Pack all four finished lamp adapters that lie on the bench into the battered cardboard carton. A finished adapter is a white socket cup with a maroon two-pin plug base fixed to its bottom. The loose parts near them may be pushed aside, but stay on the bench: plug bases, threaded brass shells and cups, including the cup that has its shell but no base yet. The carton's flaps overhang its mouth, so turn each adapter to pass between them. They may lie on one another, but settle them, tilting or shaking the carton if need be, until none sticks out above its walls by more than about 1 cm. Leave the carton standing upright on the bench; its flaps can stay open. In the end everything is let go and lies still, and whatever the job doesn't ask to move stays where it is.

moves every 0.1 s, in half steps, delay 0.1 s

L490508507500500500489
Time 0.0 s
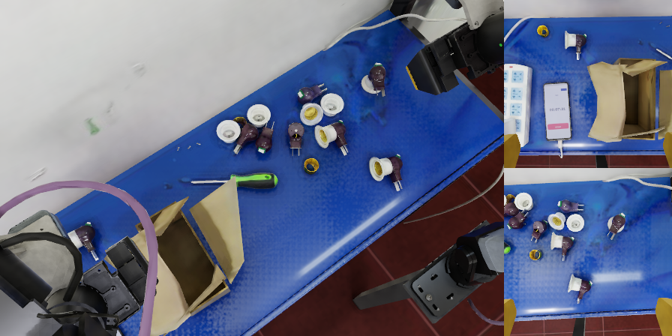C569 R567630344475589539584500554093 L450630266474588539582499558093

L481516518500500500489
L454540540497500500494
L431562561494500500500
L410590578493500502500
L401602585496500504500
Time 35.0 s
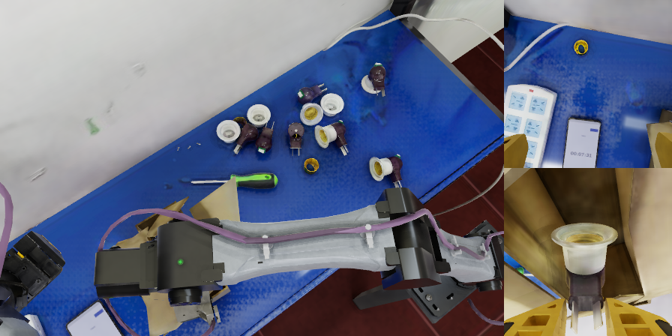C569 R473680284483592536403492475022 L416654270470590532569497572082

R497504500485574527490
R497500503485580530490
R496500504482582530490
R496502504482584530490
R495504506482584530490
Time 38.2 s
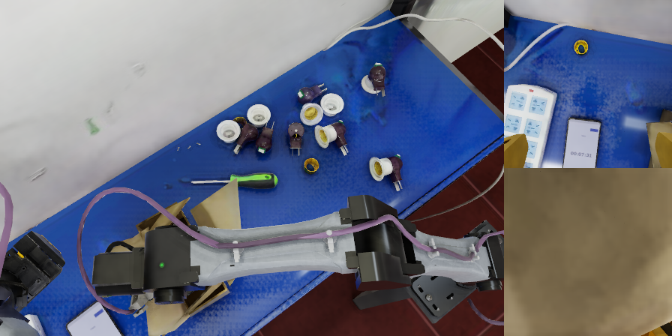C569 R471692285493594533443469576028 L416654270470590532569497572082

R489452500500500511500
R492436500499500516500
R489416500499500521500
R490402499499500524500
R492394500498500526500
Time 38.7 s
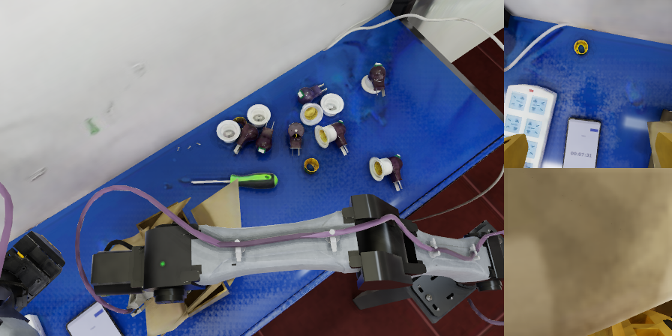C569 R470689285491594533444467576030 L416654270470590532569497572082

R497402500499500524500
R500414500499500521500
R500434500499500516500
R497448500499500513500
R497460500500500511500
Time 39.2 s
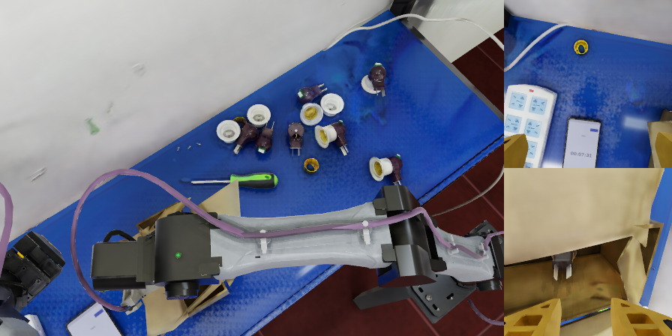C569 R470678285482593533447463576030 L416654270470590532569497572082

R497462500499500510500
R497462500499500510500
R496462499499500510500
R497462500499500510500
R497462500499500510500
R497462500499500510500
R497462500499500510500
R497462500499500510500
R497464500500500508500
R497470500500500508500
R497482500
R497492500
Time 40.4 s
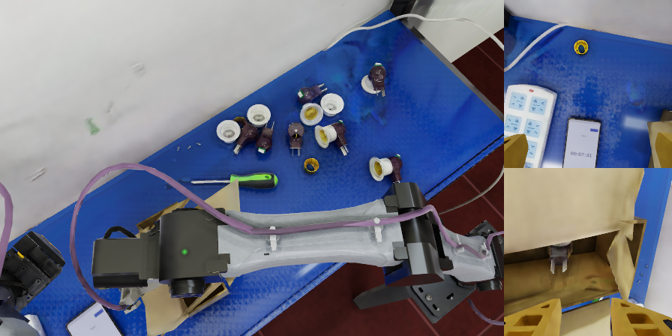C569 R470674285479592532448462577030 L416654270470590532569497572082

R496498499
R496498499
R497498500
R497498500
R496498499
R497498500
R497498500
R497498500
R496500499
R497498500
R492494514503504503540 L500502500500500500460
R487490529506508505540 L500500500500500500460
R477478571512520511533 L500502500500500500476
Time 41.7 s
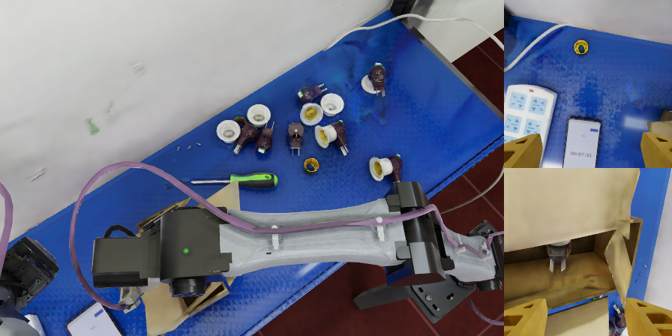C569 R470673285478592532449461577059 L416654270470590532569497572053

R471470607519530515513 L500502500500500500495
R486474646526538511506
R509500668530544498500
R551526664525542477500
R582536652519538466500
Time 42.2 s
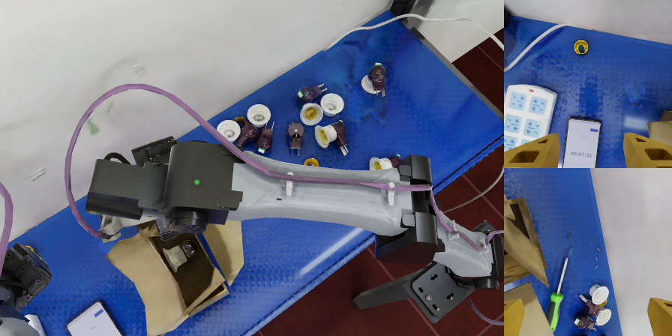C569 R466660308472585544473449581082 L416654270470590532569497572039

R618542625507532457500 L513500507
R642540606499530455500 L523500513500502497500
R662538579485534461500 L557502529498508496500
R667514562478540474500 L589502540497512494500
R664508542473552494500 L624502546496516493500
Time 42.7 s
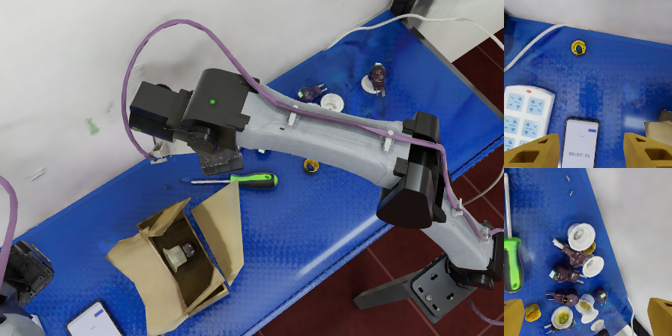C569 R489669334503589546483455588082 L419655273472590532571497571039

R654518530469562507500 L643496538496516493500
R629536517469570518500 L646490523496514493500
R598548516474574528500 L650496510491512492500
R570554516480576536500 L653506493487512490500
R556554517483578542500 L654514480486512489500
